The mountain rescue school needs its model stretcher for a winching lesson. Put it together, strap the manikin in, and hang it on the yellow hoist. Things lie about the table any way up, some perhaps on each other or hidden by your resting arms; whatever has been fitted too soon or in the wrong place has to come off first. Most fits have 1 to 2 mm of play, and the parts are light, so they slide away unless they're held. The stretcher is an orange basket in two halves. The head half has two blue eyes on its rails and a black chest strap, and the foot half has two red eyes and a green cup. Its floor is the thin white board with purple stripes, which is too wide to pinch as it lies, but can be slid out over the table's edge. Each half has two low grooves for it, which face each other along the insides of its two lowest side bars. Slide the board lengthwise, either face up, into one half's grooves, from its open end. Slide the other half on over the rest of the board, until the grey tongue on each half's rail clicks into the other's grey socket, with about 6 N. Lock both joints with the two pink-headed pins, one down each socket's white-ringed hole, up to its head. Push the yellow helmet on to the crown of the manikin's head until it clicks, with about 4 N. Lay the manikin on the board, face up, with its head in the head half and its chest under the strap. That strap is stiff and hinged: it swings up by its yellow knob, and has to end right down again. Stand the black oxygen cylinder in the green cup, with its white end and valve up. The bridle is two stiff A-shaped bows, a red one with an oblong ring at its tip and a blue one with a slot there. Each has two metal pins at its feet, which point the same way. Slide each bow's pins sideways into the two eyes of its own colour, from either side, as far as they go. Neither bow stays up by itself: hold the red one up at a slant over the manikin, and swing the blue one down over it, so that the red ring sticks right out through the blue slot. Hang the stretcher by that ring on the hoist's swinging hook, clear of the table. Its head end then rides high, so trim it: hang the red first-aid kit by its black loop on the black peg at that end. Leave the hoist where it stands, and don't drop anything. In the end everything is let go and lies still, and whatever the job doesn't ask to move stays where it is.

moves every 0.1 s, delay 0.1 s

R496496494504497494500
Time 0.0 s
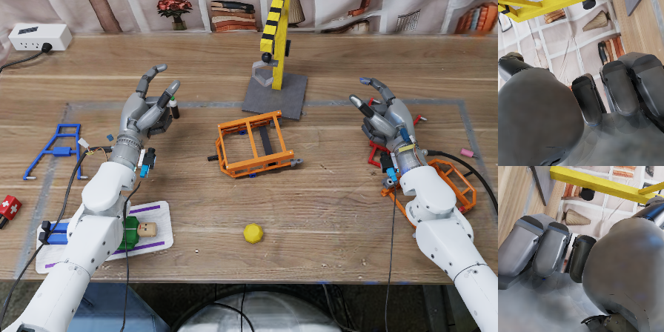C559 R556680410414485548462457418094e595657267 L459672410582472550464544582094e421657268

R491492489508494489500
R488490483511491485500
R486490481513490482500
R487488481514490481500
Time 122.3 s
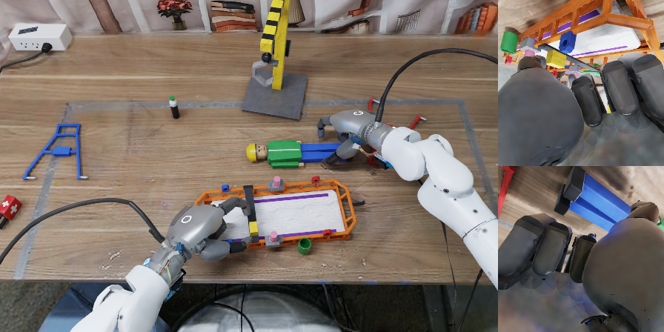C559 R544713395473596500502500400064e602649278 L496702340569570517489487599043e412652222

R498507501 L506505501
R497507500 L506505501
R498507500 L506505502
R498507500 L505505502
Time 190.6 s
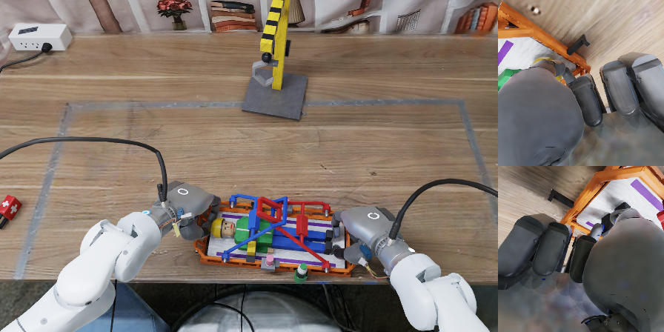C559 R543710337476597505486501401015e609647222 L479710346522598498512499599000e399645244

R498500499 L510500495
R500500500 L500500500500500500500
L500500500
hold
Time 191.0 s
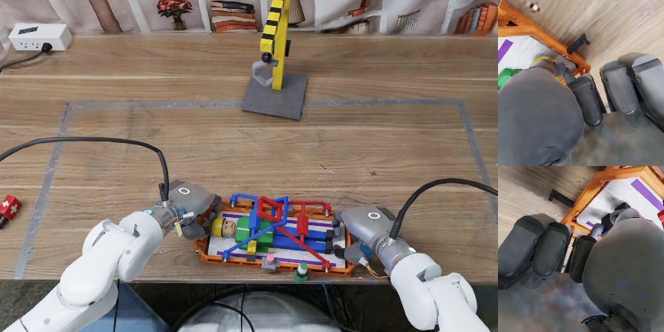C559 R544710337476597505486501401015e609647222 L479710347521598499511499599000e399646244

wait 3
R498500500 L502500497
R497500501 L502500496
R497500500 L503500495
R497500499 L504500495
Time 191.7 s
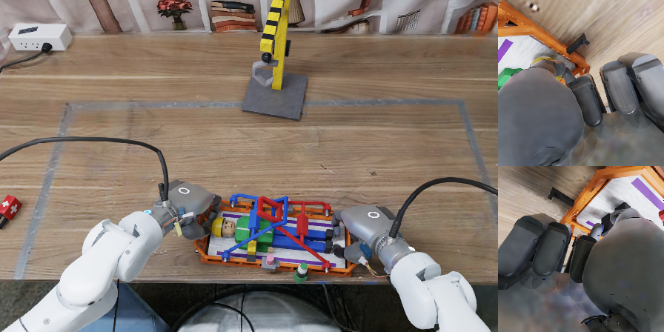C559 R543710337476597505486501401015e609647223 L479710347521598499511499599000e399645244

R497500499 L503501495
R497500499 L503501496
R497500499 L503501496
R497500498 L503501496
R497500498 L503501496
R497500498 L503501496
R497500498 L503501496
R497500498 L503501496
R495500498 L505501495
R493501498 L507501494
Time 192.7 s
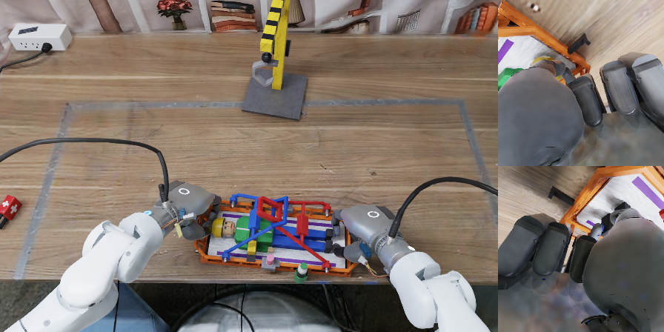C559 R543710337477597505486501401015e609647223 L479710346521598499511498599000e399645244

R493500498 L507501495
R494500497 L507501495
R494500497 L507501495
R494500497 L507501495
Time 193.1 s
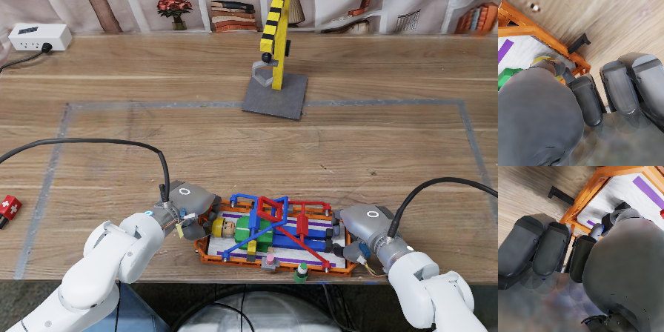C559 R543710338477597505485502401015e609648223 L479710346520598500510498599000e399646244

R494500497 L507501494
R494500497 L507501494
R494500497 L507501495
R494500497 L507501495
R498500498500500500500 L503500496
R502499498 L499500498500500500500
R504489498 L498488499
R506478499 L497477500
R505467501 L489469504501497500500
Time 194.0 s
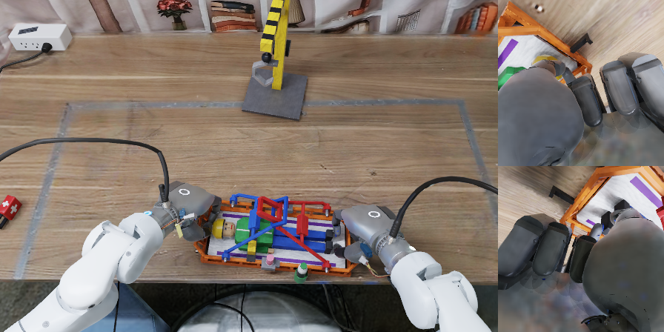C559 R543708337476597504486501401015e609647223 L479708345521598499511499599000e399645243

R504462502501501501500 L481470504502494499500
R484456504502500509500 L458482504502486497500
R469453505503500516500 L439495504503479496500
R460450507503499520528 L427504503502475497500
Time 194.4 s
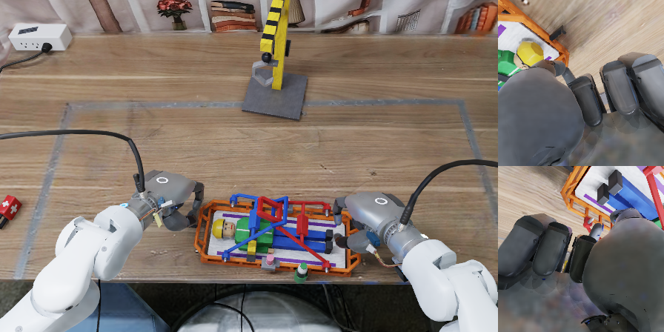C559 R539693337468595505487500401015e610646223 L468698348525597505497496600000e395640238

R459449508503499521528 L429506499501475496500
R464454509503500518535 L429504501502475495500
R469461508503500515523 L427504502502474496500
R477472505502500511511e491508507 L427504502502474496514
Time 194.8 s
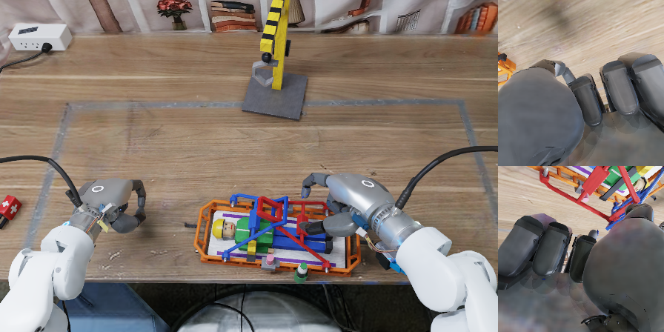C559 R523675338444582506489499401054e604651223 L441698349527595518464493593000e396638224

R484480504501500508500e495505505 L428502503502475495506
R493491503501500504500 L427502503502475495517
R499497502 L427501505503474495515
R502501501 L428500505503474495526
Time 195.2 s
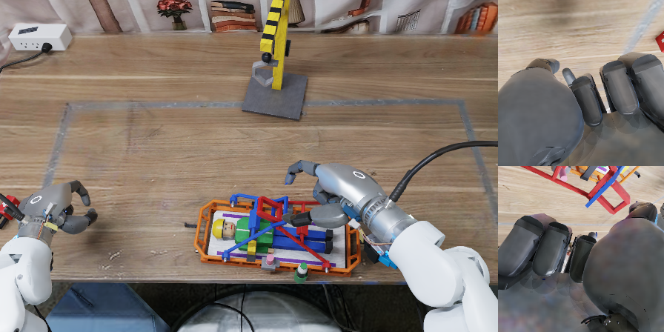C559 R517668339436576507490500401059e601654225 L414699350525592529434494575014e402641217

R503501501 L428499506504475496520
R503501501 L428497508504475496516
R502501501 L429498507503474495508
R502502500 L437497507504477496500
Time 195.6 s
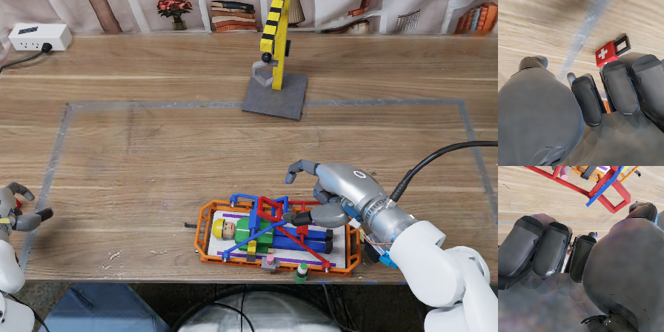C559 R517668339436576507490500401059e601654224 L386700352519589541412497548040e407647218

L446497507504481496500
L461498505502486497500
L471497504502490498500
L486497503501495499500
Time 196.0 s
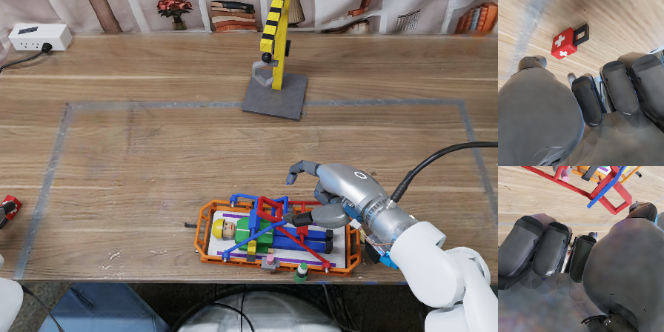C559 R517668339436576507489500401059e601654224 L368700353513587547403500526041e410652225

L493499500
L497499500
L497500499
L498500499
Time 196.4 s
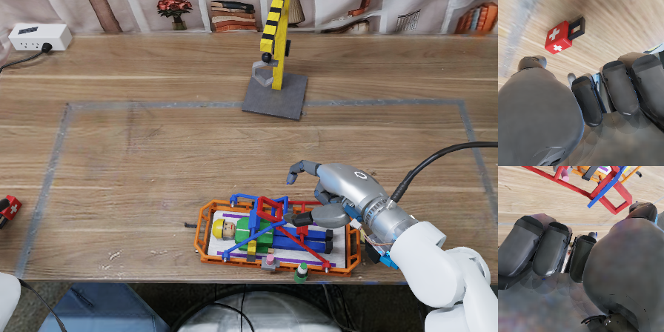C559 R517668339436576507489500401059e601654224 L366699354512587548403501523041e410652227

L498499499
L498499499
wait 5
R493511501500500500495 L499513498500503500496
R488520502500501500495 L498524497500506500500
R488520499 L497526493499504500500
R489516499 L498522495499502500500
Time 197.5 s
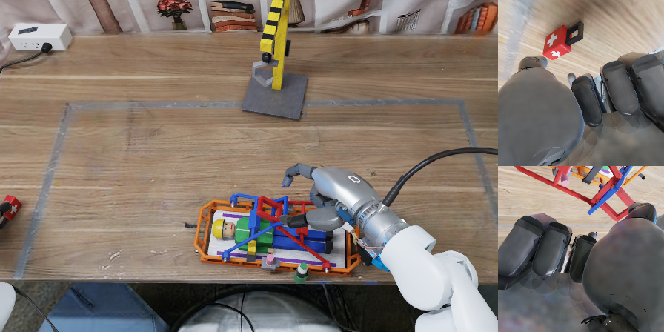C559 R515673340436577508488500401057e600654224 L365704354514587548404500528040e411652226

R490513501 L500518500
R490512501 L501518501500501499500
R493507501 L502512502
R494506501 L502510502
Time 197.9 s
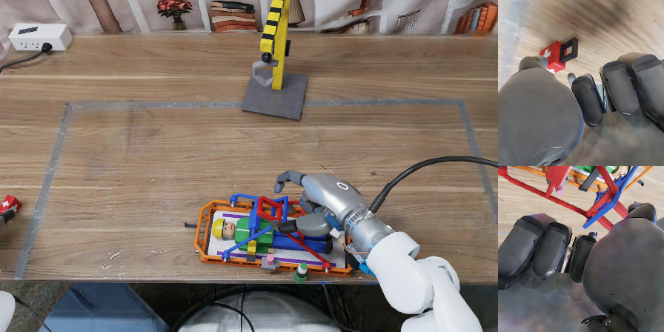C559 R512678340436576507488500401057e598655224 L364710353514587547405499530040e411653225

R494505501 L503509504
R494505500 L504509504
R494505501 L504508504
R494505501 L504508504
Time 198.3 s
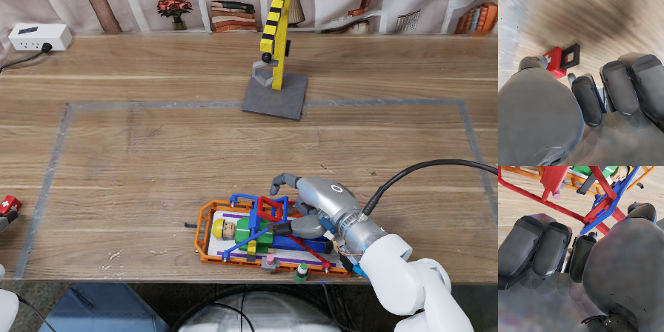C559 R510680340436576507488500401057e597656225 L365713354514587547405499530040e412653227

R496502501 L503506503
R498500501500499499490 L502504503500501499489
R498498502500500499490 L502503504500501500489
R499499502500500500460 L501502502500500500469
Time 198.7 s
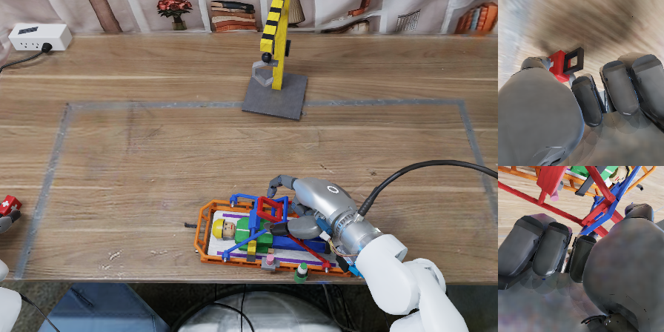C559 R509681340436577507488500401048e596657225 L365714355515587547405500531030e412654228

R498498500500500501460 L501501502500500500474
R500499501501500500469 L500500501500500500483
R500499500501500500469 L501500501500500500483
R500500500500500500469 L501501500500500500483
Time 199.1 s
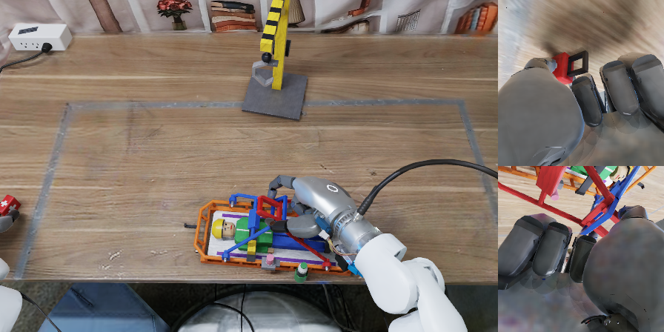C559 R509681341436577508488500401034e596657226 L365715356515587547405500531020e412654228

hold
hold
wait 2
R500491500501500503490 L501485501
R500482500501500507490 L501469501500501501490
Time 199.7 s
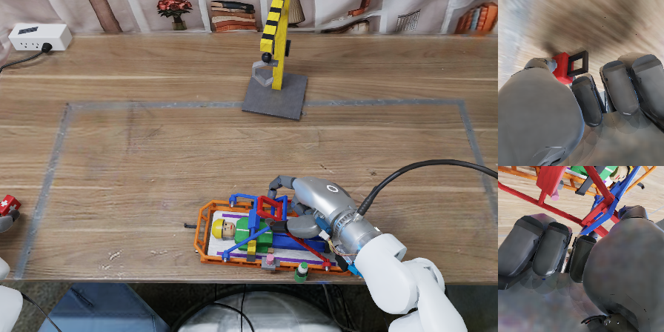C559 R508681340436576507488499401034e596657225 L366714356515587547405500531020e412654228

R500476500501500508490 L503470505500505507490
R501475501502500508490 L507483506498509512490
R503476509502501507490 L513497506496512513490
R507479516502502506490 L515499507496513514490
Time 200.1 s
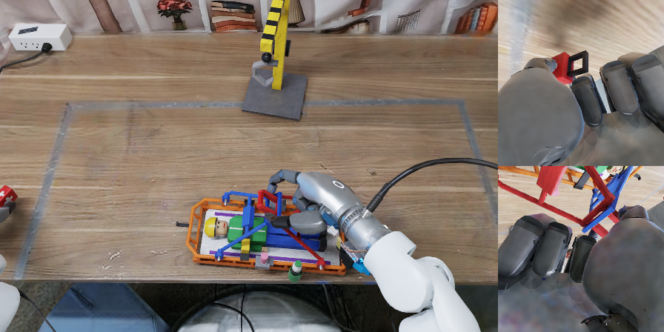C559 R508674340428569507489498401034e596657224 L368706358510589544408491538020e408651227

R510483528502502504490 L513499507496512515490
R512486535503502502490 L513500506496512515490
R509489527503502500490 L509500504497508509490
R509488527502502500490 L508501504497507509490
